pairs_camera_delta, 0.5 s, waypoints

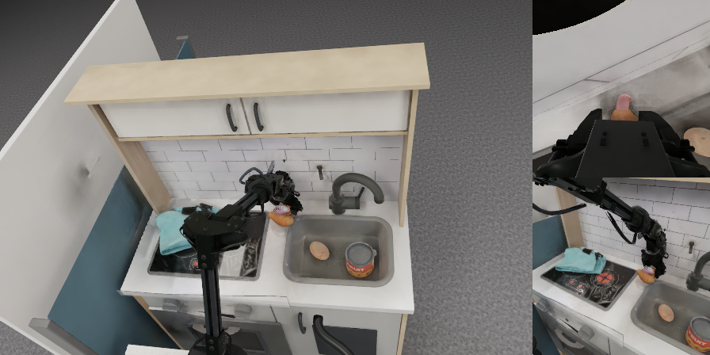R 48 68 1047, 21 38 90, 85 39 -36, 38. Camera 855, -18 -65 -74

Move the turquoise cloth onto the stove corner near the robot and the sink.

position x=-43 y=-16 z=-36 rotation rx=-0.5 ry=+4.0 rz=+6.5 grip=+1
